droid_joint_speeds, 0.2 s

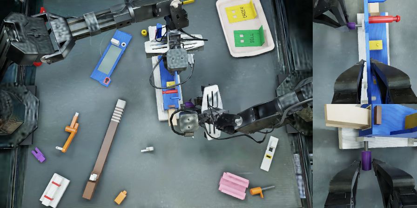R joints 18 6 43 -62 38 58, 5 -105 37, 43 45 -78, 86 6 51, 15. L joints 20 41 -35 -28 90 106, 88 -51 102, -48 -5 -88, -8 100 -2, 5. Camera -199 8 874, 24 0 -97, -4 -100 -1

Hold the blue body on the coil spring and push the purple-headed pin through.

[-0.18, -0.11, 0.00, 0.29, -0.25, -0.29, 1.00, 0.00, 0.00, 0.00, 0.00, 0.00, 0.00, 1.00]
